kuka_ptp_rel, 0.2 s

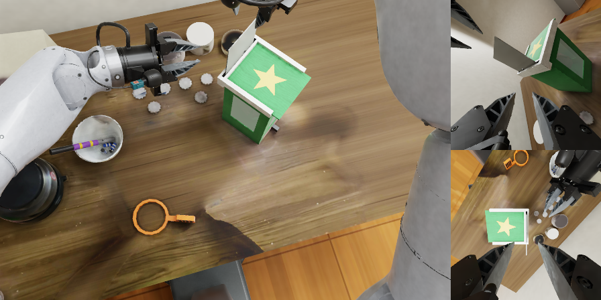R joints -134 84 97 -70 67 -30 62, 499 -195 349, 1 3 -100, 80 60 2, 40. L joints 21 -70 7 -50 -11 -46 -12, 531 -105 220, 11 -96 -26, -52 17 -84, 30. Camera 142 -34 870, 26 -11 -96, -27 -96 4

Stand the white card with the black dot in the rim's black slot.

END
